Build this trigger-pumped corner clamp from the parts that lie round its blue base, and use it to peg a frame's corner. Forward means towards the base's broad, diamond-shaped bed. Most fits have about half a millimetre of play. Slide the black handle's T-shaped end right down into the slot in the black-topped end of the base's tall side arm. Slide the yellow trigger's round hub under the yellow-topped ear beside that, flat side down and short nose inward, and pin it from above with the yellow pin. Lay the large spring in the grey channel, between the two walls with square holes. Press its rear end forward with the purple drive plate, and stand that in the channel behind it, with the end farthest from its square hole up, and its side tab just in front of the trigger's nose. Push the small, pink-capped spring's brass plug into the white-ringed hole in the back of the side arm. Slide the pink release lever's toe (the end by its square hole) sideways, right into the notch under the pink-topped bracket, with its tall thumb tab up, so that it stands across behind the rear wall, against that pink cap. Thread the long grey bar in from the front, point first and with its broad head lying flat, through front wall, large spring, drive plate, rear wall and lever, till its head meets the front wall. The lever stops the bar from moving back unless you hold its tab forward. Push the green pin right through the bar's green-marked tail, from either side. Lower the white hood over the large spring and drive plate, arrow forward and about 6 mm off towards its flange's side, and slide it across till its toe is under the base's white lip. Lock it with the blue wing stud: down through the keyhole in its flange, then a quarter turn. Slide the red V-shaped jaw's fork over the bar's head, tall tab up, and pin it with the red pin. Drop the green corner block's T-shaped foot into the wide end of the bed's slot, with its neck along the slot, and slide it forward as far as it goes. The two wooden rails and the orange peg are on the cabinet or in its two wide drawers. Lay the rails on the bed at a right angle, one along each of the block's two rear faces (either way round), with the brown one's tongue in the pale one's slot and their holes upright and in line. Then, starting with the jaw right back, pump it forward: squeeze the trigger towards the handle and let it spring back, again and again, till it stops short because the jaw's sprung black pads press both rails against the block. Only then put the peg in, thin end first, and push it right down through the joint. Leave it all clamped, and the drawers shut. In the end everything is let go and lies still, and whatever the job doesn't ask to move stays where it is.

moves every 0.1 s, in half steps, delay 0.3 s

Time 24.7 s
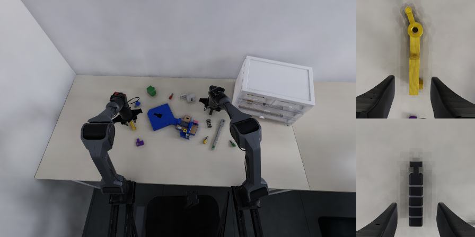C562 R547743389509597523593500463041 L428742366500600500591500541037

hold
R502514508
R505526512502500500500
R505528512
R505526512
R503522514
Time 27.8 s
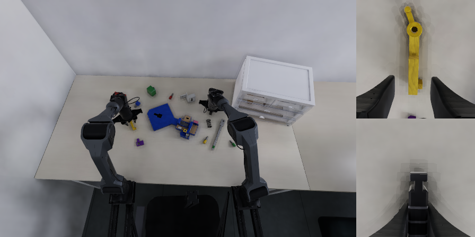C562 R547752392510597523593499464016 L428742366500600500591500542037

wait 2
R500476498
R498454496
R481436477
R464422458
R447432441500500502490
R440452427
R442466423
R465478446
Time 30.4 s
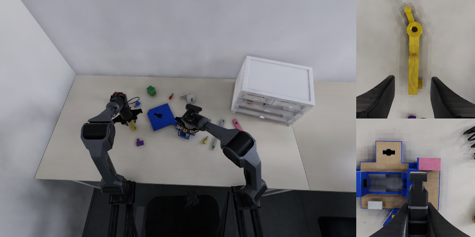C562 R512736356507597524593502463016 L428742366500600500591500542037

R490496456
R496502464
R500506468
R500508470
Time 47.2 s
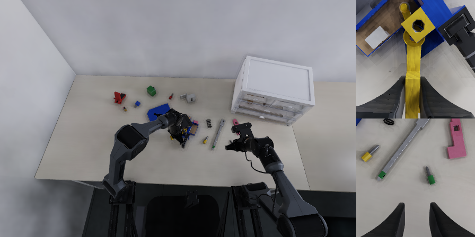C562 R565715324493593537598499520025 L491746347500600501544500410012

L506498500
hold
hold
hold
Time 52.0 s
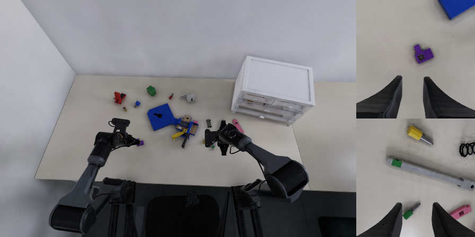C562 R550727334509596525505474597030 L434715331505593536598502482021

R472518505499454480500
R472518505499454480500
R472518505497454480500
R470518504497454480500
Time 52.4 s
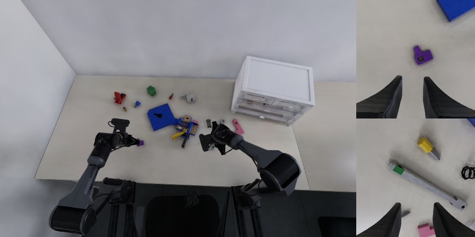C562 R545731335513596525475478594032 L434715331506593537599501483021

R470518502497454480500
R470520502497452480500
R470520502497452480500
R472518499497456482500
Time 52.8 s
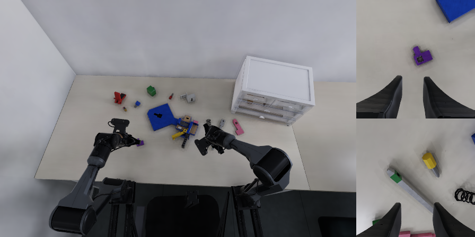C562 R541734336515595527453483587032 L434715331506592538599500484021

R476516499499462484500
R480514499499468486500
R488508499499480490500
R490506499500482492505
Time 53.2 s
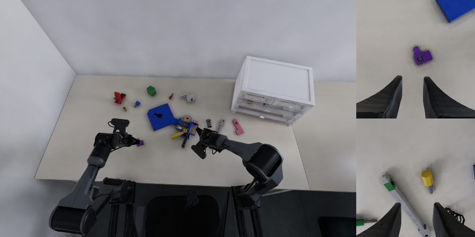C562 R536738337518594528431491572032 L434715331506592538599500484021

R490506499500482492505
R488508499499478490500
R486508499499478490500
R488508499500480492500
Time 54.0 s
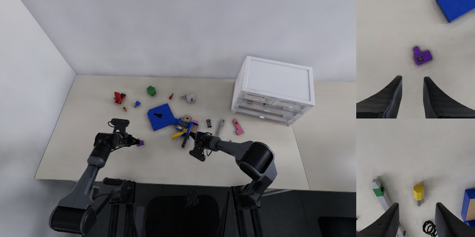C562 R531741336519593531416499554037 L434715331506592538599500484021

hold
R502514504
R504528508
R504530508
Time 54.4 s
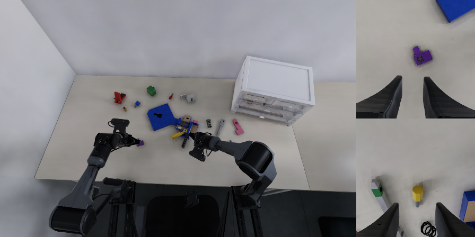C562 R531741336519593531415500552037 L434715331506592538599500484021

R506530506
R512528505
R514526503
R514520499
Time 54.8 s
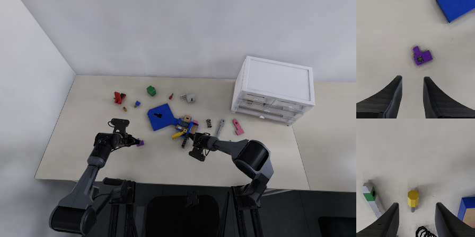C562 R530745338518593532413500549037 L434715331506592538599500484021

R514518499
R516518499
R516520499
R516522499
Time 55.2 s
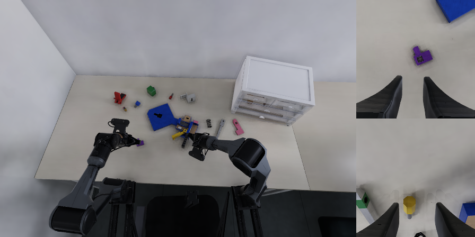C562 R530748339517593533413499549037 L434715331506592538599500484021

R514516499
R514510497
R514506495
R512506493
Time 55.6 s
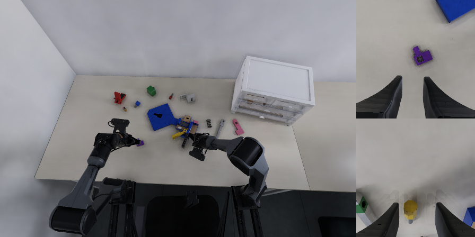C562 R530750340518593532413499549037 L434715331506592538599500484021

R514506493
R510504495
R506502498
hold
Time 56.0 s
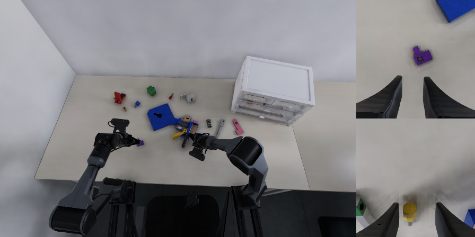C562 R531751340517593532413499549037 L434715331506592538599500484021

hold
R502500498500500500469
R502500500500500500469
R500500500500500500483
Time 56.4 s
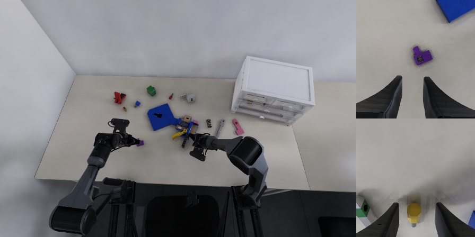C562 R531751340518593532413500550037 L434715331506592538599500484021

R500498500502500502493
R498498500502500502493
R498500500500500500493
hold
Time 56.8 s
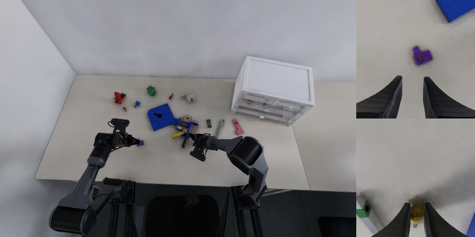C562 R532751339518593532414500550013 L434715331506592538599500484021

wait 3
R498476500
R498454500500502502490
R492452496501508510490
R486458495503514518490
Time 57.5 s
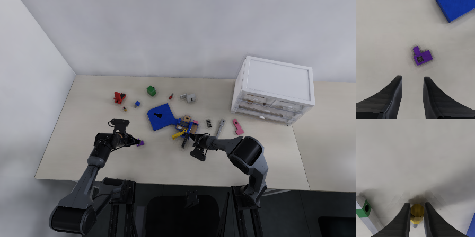C562 R532751340518593532414500550013 L434715331506592538599500484021

R478476493503522526490
R474488491504528532490
R471496489502532538490
R467496490502532540490
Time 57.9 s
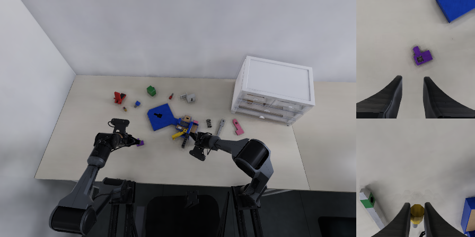C562 R531746338515594531415496553013 L434715331506592538599500484021

R466492492502534540490
R466490492502534540490
R468488494500534540490
R470486496500534542490
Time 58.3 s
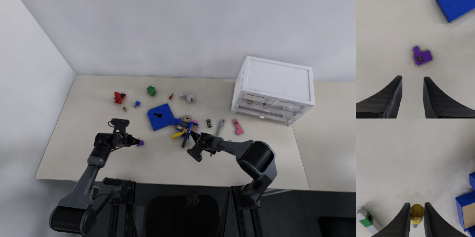C562 R526746336502595530428481567013 L434715331506592538599500484021

R470484498500536542490
R470482500500536540490
R470480502500536540490
R472476503500536540490
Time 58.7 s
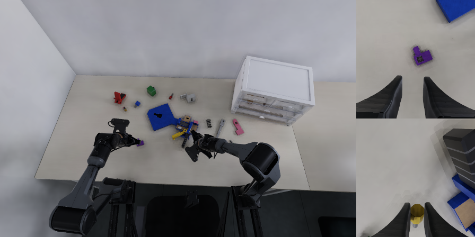C562 R522745334490595531444469577013 L434715331506592538599500484021

R474474505500536540490
R474472505498536540490
R476470507498536542490
R478468509498536542490
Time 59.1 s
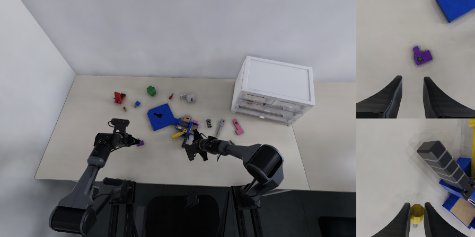C562 R518743333478592533467461586013 L434715331506592538599500484021

R481466511500536542490
R483466513500534540490
R485464515500534540490
R487462515498536542490
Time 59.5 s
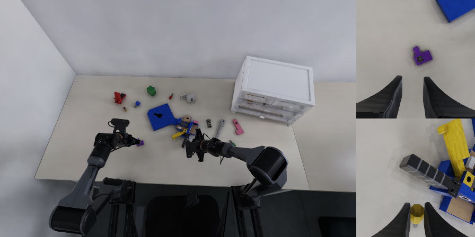C562 R514740333465586538496458591013 L434715331506592538599500484021

R489458517498536542490
R493458518498536542490
R493458522500534542490
R493458526498534542490
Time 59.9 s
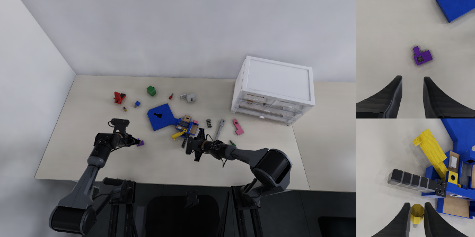C562 R512736334457579544522462590013 L434715331506592538599500484021

R490460535498534542490
R486462541498534542490
R480466549498534542490
R477474555498534542490
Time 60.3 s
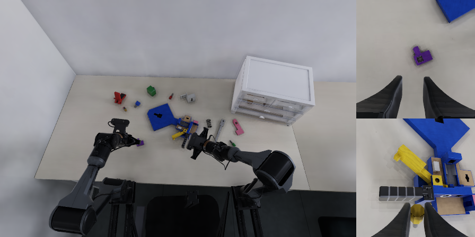C562 R511732337451570551545470584013 L434715331506592538599500484021

R482480543500524530490
R480478545501522526490
R482480545501520524490
R482482545501520524490
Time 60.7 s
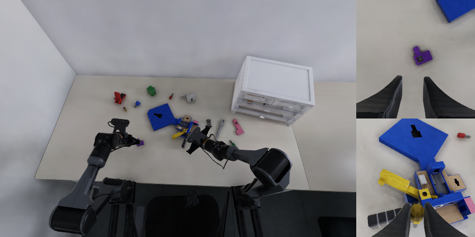C562 R509729343447561559564483575013 L434715331506592538599500484021

R484482539501516522490
R488488533503512518490
R489494529503510514490
R491496526503508514490
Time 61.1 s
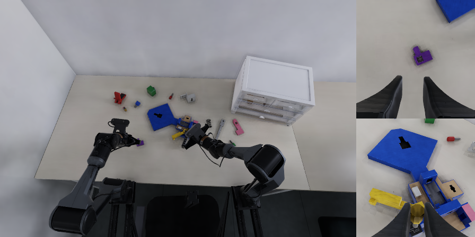C562 R507728348448557564573492568013 L434715331506592538599500484021

R491498524505508512490
R491496524505508512490
R489496523505508512490
R491492518505506510490
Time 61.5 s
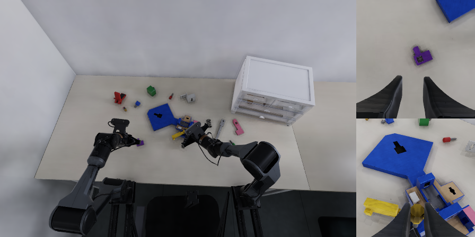C562 R506729351448555566577497564013 L434715331506592538599500484021

R491488514504502508490
R493488510504500506490
R493488510
R493488510
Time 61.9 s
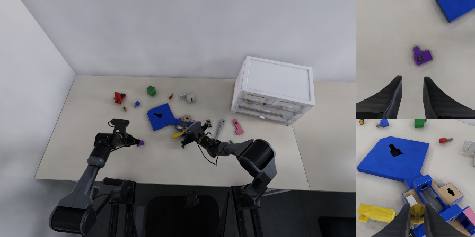C562 R506731353449553568579499561013 L434715331506592538599500484021

R493490510
R494490508
R496492504
R498496502
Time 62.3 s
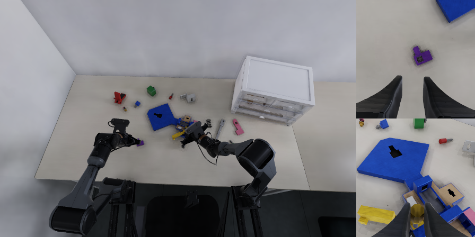C562 R505730353448552568580500561013 L434715331506592538599500484021

hold
hold
hold
hold
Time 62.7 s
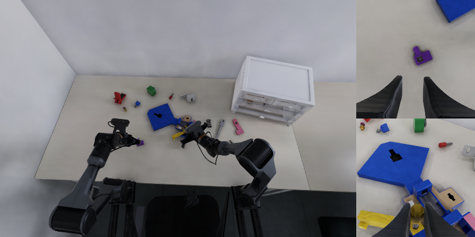C562 R505730354447550569579500561013 L434715331506592538599500484021

R498504498
R494508496
R494506496
R496504498
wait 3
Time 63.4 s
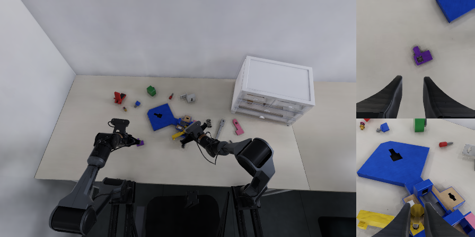C562 R504730354447550569579500561013 L434715331506592538599500484021

R498504498
R498506498
R500506498
R500508498
R500508498
R500512498
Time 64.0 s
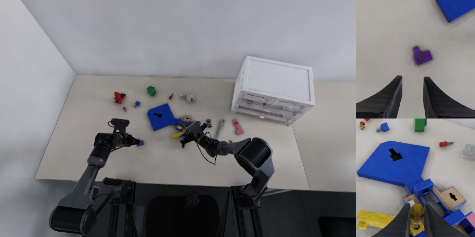C562 R504731354447550569579500561013 L434715331506592538599500484021

R500518496
R500516496
R500500500
R500500500500500500490
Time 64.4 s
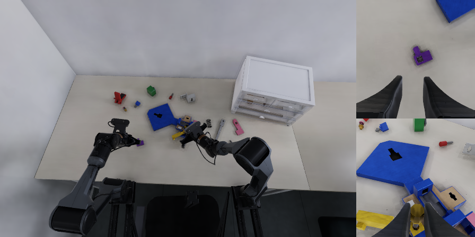C562 R504732354448550569580500560013 L434715331506592538599500484021

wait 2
R498504496
R498506494
R500506494
R502506492
R504506494
R506506496
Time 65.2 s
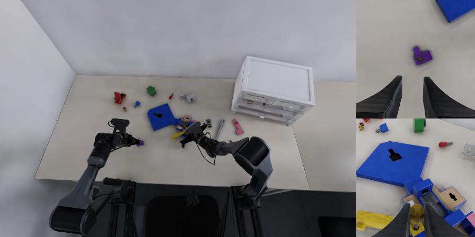C562 R504732354447549570580500560013 L434715331506592538599500484021

R506506500
R506506500
R504506502
R502506504
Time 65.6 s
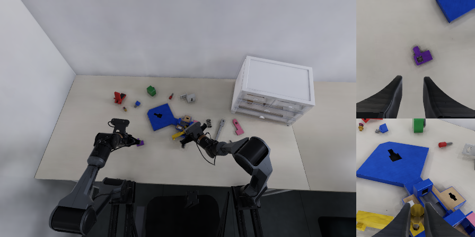C562 R504732354447549570580500560013 L434715331506592538599500484021

R500506502
R496506502
R496506500
R494504498
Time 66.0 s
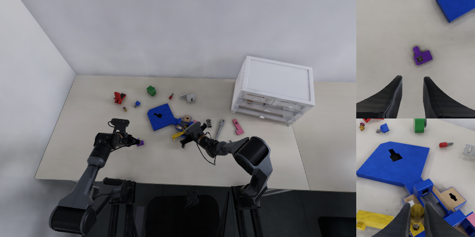C562 R504732354447549569579500561013 L434715331506592538599500484021

R496504496
R496504494
R498504494
R500504496
R500504498
R502504500
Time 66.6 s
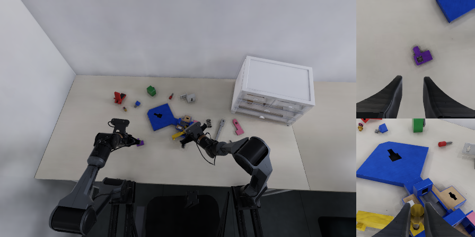C562 R504732354448549570580501560013 L434715331506592538599500484021

R502504500
R500504498
R500504498
R500504498
R500504498
R500504498
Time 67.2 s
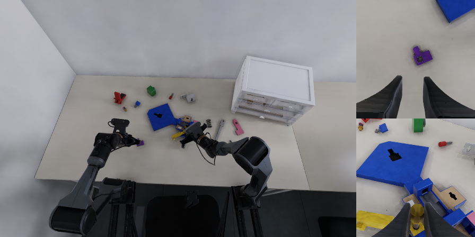C562 R504732354447549570580500560013 L434715331506592538599500484021

R500504498
R500504500
hold
R502506498
R502510498
R500514498
R500520498
R500520498
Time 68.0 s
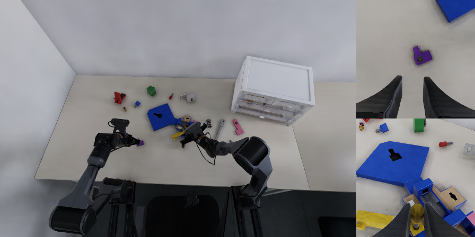C562 R504732354447549570580500560013 L434715331506592538599500484021

R500524498
R500524498
R500512498
R500512498
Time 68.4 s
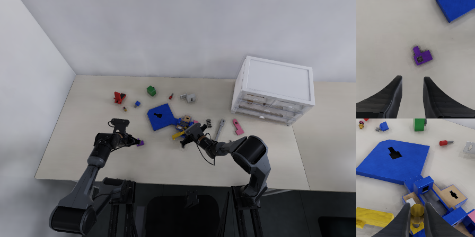C562 R504734354447549570579500561013 L434715331506592538599500484021

R500514498
R500510498
R500512496
R500512496
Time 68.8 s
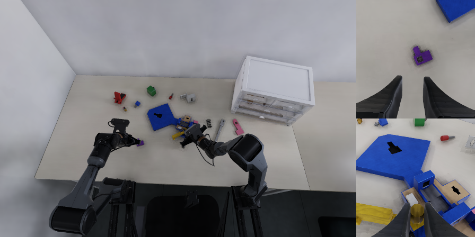C562 R504737354447549569579499561013 L434715331506592538599500484021

R500512498
R500510498
R500510498
R500510498
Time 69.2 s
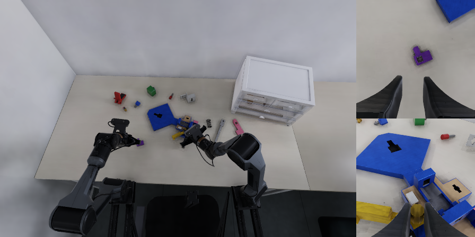C562 R504738354447548570580499561013 L434715331506592538599500484021

R500510498
R500510498
R500510498
R500510498
R500510498
R500506498498500498514
R500502498500500500500
R500504498500500500506
hold
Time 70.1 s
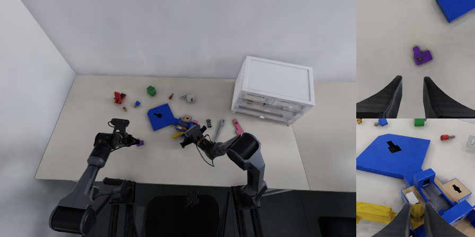C562 R504738354447548570580499561015 L434715331506592538599500484021

hold
hold
hold
hold
